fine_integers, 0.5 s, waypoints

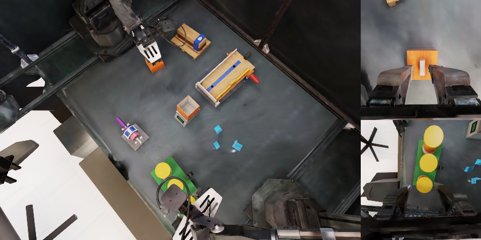R -213 -237 124, -6 35 -94, 99 12 -2, 62. L 55 248 50, 20 -3 -98, -21 -98 -1, 25. Camera -187 -190 793, 19 22 -96, 74 -67 -1
-21307,-23691,12386,-18940,-21232,-3230,6168,5536,24785,4991,30977,-3304,3240,2530

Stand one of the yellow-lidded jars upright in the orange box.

-20850,-23823,11360,-19016,-21337,-3260,6230,5527,24734,4475,30948,-3314,3202,2390
